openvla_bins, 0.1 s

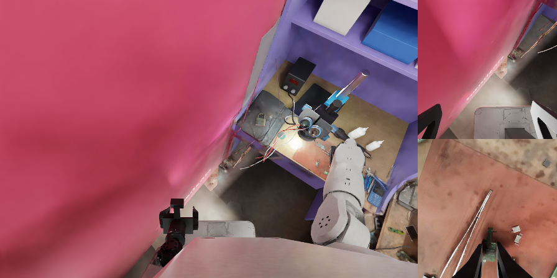R 614 112 1015, 28 32 90, -22 94 -27, 14. L -105 270 788, 0 -31 95, 100 1 0, 89. Base. Camera 992, 0 -38 -92

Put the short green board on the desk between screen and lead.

128 128 128 128 128 128 29 128 128 128 128 128 128 252 128 128 128
